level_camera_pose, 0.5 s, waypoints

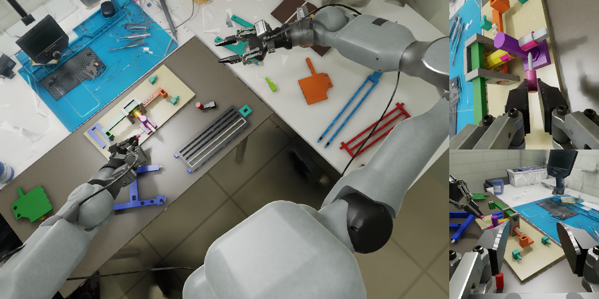R -11 861 509, -97 17 -16, -17 0 99, 49. L -264 997 304, 9 68 73, 51 60 -62, 9. Camera 1074, 0 96 26, 100 0 0
R497715377403517484483500599049 L434749326509568573551560438009

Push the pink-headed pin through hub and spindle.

R497715377403517484483500599050 L427753334503555583550571451000
